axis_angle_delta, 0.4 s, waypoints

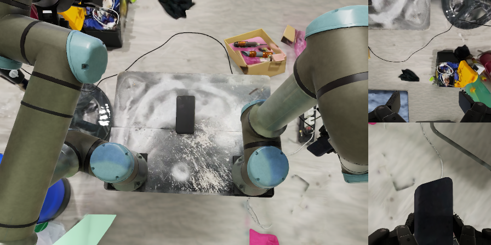R 130 -528 -19, -6 10 -99, 84 55 1, 57. L 372 293 437, 51 0 -86, 0 100 0, 87. Camera -114 -3 981, 30 3 -95, 3 -100 -2

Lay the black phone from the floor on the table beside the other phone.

right position: 9.1 11.0 7.4; rotation: -0.03 0.00 1.00 15.9; gripper: 1.7
left position: 0.0 0.0 0.0; gripper: 8.7
